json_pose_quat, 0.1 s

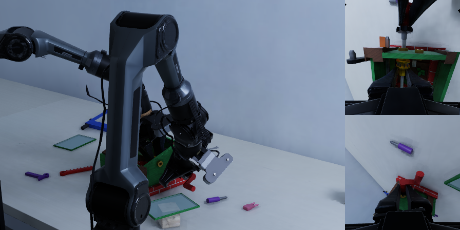R 345 -173 61, 49 42 -77, -87 13 -48, 15. L 365 -61 63, 23 -16 -96, -96 13 -25, 23. Camera -577 -894 577, 73 61 -31, 64 -77 0
{"right": {"position": [0.345, -0.173, 0.061], "rotation": [0.339, -0.658, 0.672, -0.023], "gripper": 0.015}, "left": {"position": [0.365, -0.061, 0.063], "rotation": [0.037, -0.645, 0.751, -0.137], "gripper": 0.023}}

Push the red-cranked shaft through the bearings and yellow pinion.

{"right": {"position": [0.346, -0.167, 0.062], "rotation": [0.340, -0.659, 0.671, -0.017], "gripper": 0.000}, "left": {"position": [0.365, -0.062, 0.063], "rotation": [0.037, -0.646, 0.750, -0.138]}}
